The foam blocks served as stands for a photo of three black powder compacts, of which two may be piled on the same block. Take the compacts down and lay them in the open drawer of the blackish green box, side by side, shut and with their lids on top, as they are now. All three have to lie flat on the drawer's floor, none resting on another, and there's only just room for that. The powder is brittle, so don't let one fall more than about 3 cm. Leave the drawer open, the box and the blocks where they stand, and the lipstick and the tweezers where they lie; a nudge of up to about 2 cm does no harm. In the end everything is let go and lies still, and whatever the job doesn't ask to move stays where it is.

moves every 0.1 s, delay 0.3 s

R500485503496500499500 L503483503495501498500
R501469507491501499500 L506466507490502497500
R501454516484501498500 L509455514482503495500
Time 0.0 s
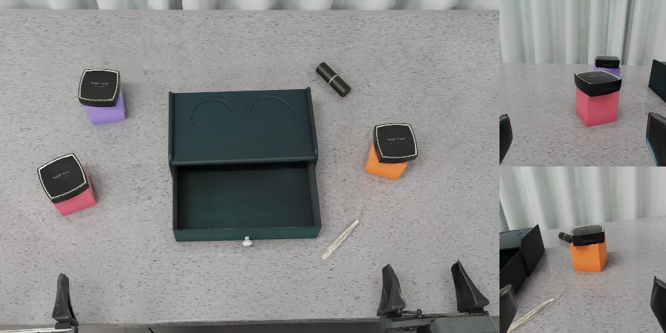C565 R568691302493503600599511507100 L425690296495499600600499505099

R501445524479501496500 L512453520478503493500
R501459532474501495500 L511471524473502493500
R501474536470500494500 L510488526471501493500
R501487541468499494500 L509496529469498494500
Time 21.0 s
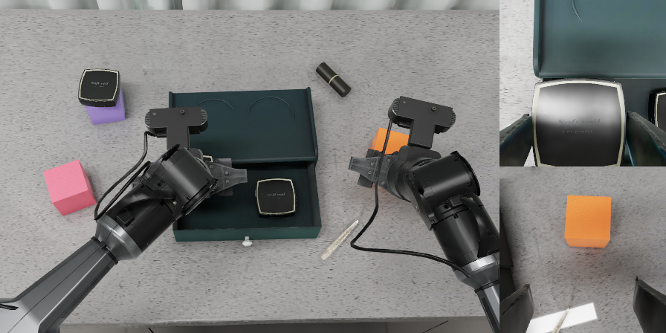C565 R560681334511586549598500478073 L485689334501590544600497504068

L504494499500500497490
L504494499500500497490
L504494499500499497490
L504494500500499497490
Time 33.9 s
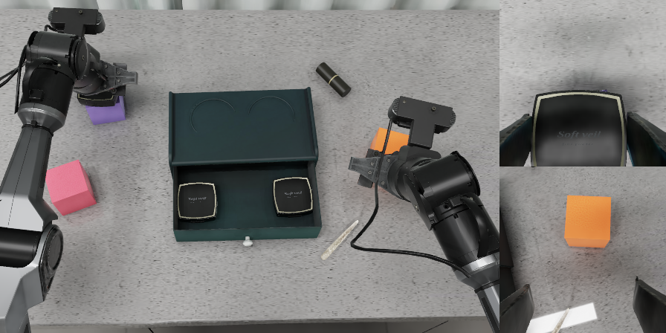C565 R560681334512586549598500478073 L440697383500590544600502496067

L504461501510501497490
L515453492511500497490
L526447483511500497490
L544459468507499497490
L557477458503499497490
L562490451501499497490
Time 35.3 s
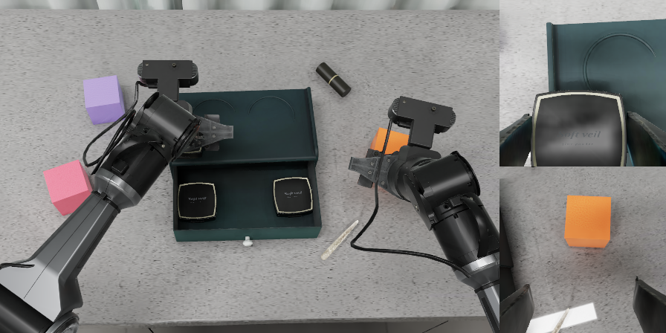C565 R560681334512586549598500478073 L482687351501588548600499499067

L529508473503498500490
L518508482503498501490
L512506488
L505505496
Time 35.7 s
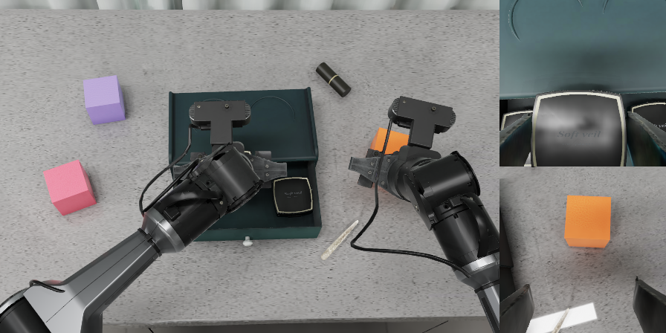C565 R560681334512586549598500478073 L499688337503586550600496500067

L500503500
L497503502
L497502503
L497502503
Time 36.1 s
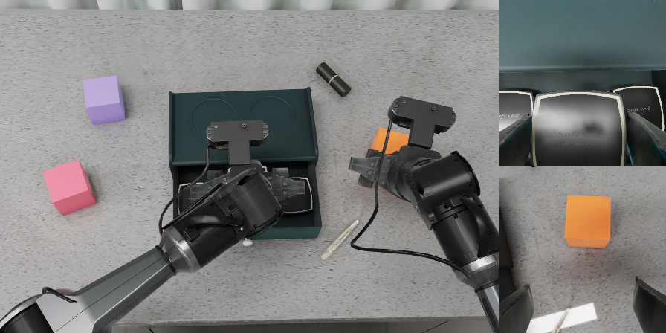C565 R560681334512586549598500478073 L504689333503586551600495502067

L498501503
L498501503
L498501503
L498501503
L497501503
L498501502
L499501501
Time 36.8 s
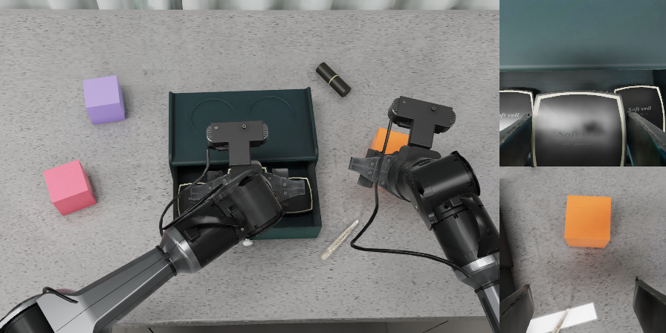C565 R560681334512586549598500478073 L504690333503586551600495502067

hold
hold
hold
hold
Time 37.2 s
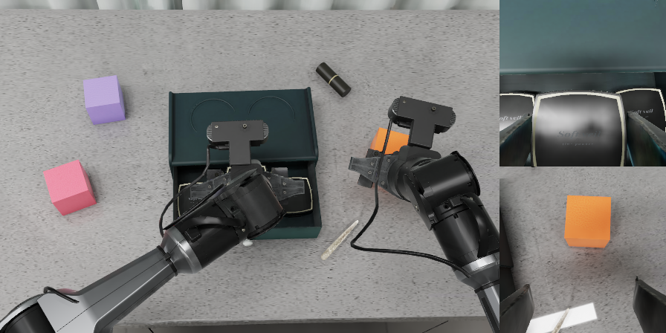C565 R560681334512586549598500478073 L504689333502585552600496502067

hold
hold
hold
hold
L501512502497500500490
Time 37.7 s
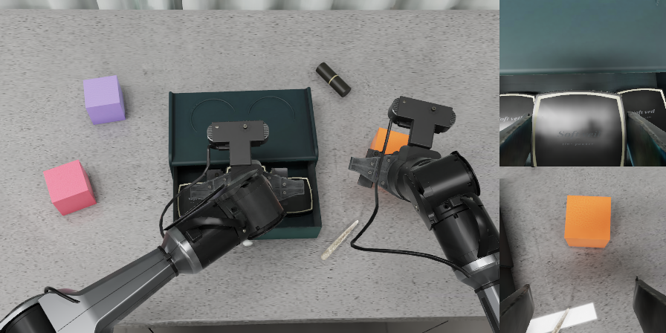C565 R560681334512586549598500478073 L503690333501585553600497502067

L502524504494499501490
L503533506492498502490
L504537507491498502490
L504534507493498501490
L503528507495498500490
L502521507497499499490
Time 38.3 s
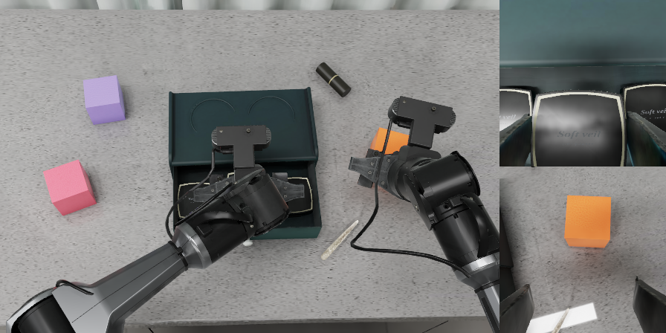C565 R560681334512586549598500478073 L504698334497588547600501503067

L500518506497499499490
L499513505
L499509503
L500505502499499498514
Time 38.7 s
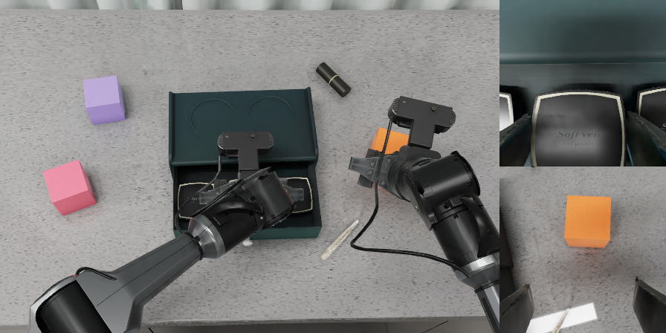C565 R560681334512586549598500478073 L504708336494590542600504504067

L499505500498499499507
L499504499
L500503499
L500502499
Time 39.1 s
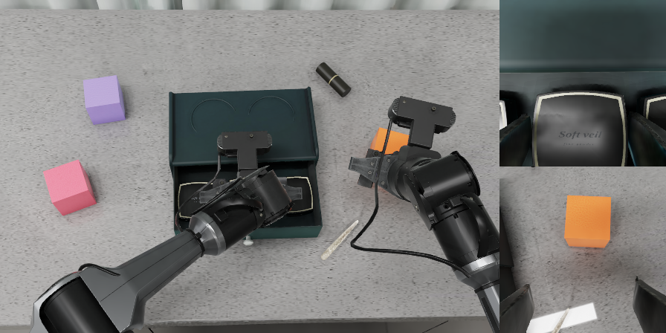C565 R560681334512586549598500478073 L504710337495591542600504505073

hold
hold
hold
hold
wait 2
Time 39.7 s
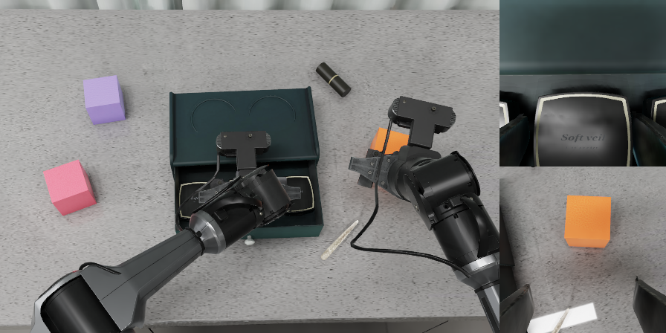C565 R560681334512586549598500478073 L503711337494591542600504505074

hold
hold
L501486497501500499500
L501473494502501499500
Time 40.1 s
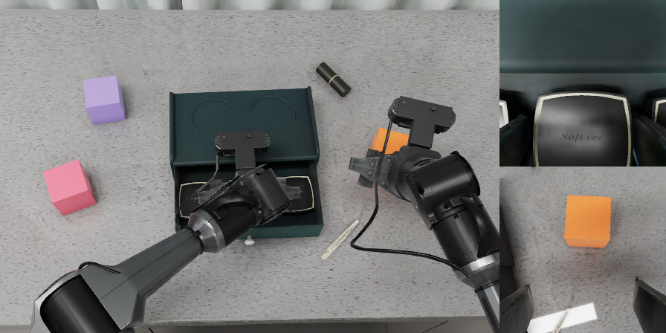C565 R560681334512586549598500478073 L503711337495591541600503506074

L502455493505503496500
L502439492509505494500
L483437498511503494500
L463443504510500496500
L440459511508496500500
L425473518506492504500
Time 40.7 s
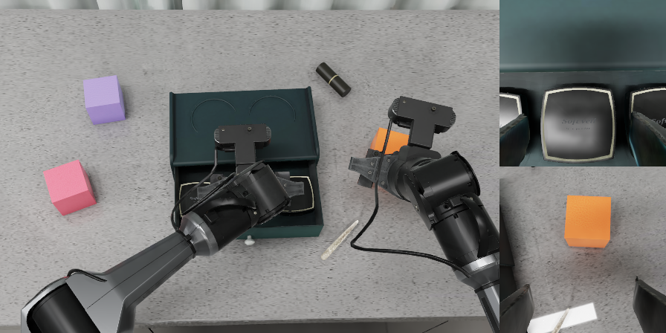C565 R560681334512586549598500478073 L504700336500589545600498503074

L425482519504492505500
L432485518504493505500
L445487514503495504500
L455488511503496503500
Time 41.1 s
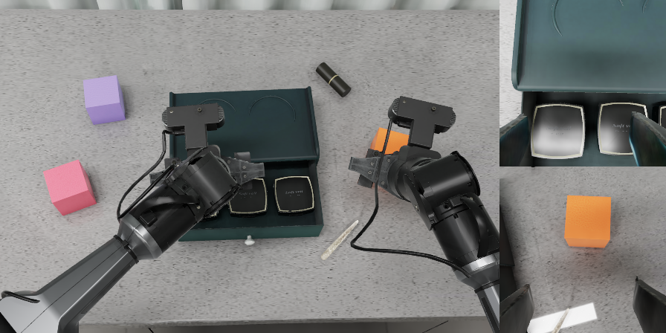C565 R560681334512586549598500478073 L486687338498586550600497509074

L468490508503497502500
L477492505502498502500
L488495503
L494498502
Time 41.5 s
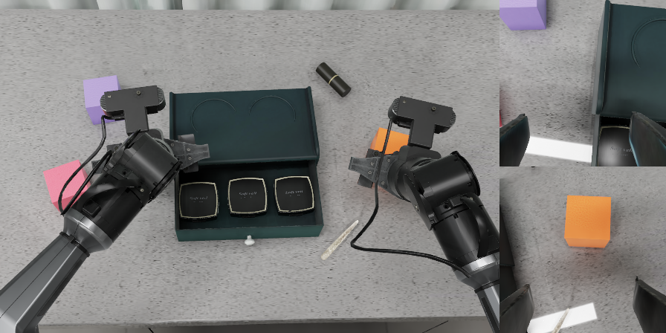C565 R560681334512586549598500478073 L467683341491585551599501516074

L497499502
L498500502
hold
hold
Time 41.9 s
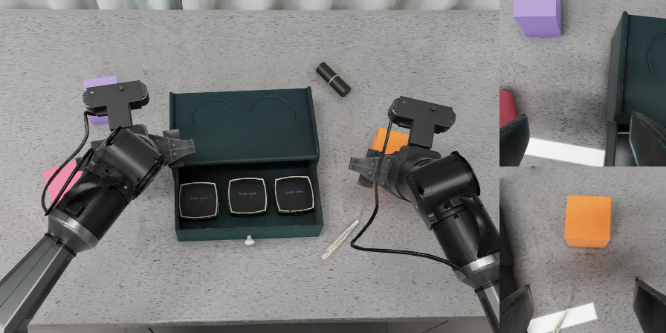C565 R560681334512586549598500478073 L463681342490585552598501518074

hold
hold
hold
hold
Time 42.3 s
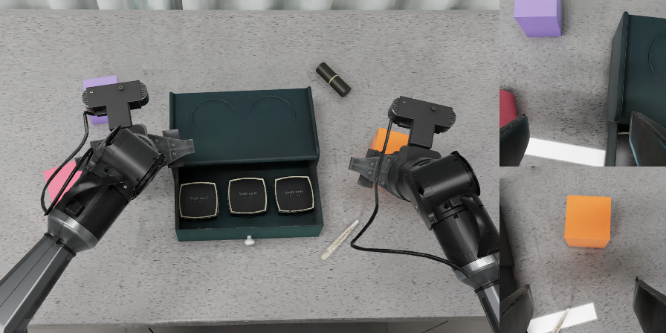C565 R560681334512586549598500478073 L463681342490585552598501518074

hold
hold
hold
hold
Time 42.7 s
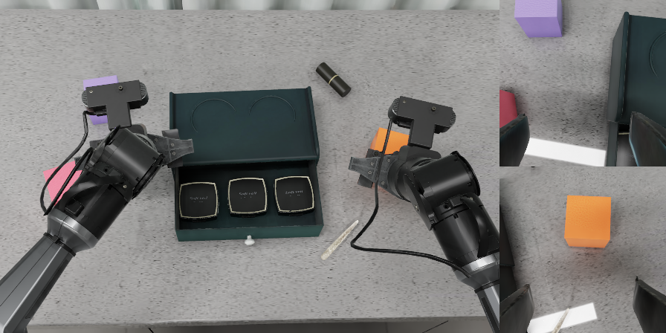C565 R560681334512586549598500478073 L463681342490585552598501517074

hold
hold
hold
hold
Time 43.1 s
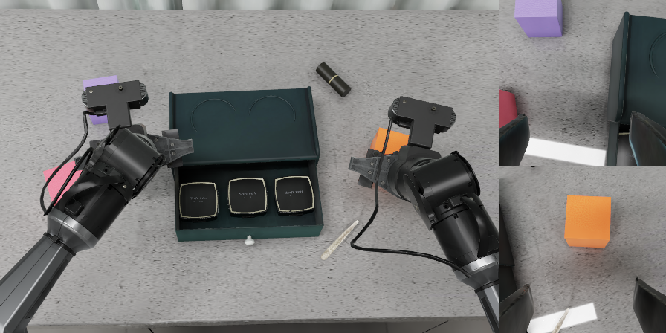C565 R560681334512586549598500478073 L463681342490585552598501517074

done
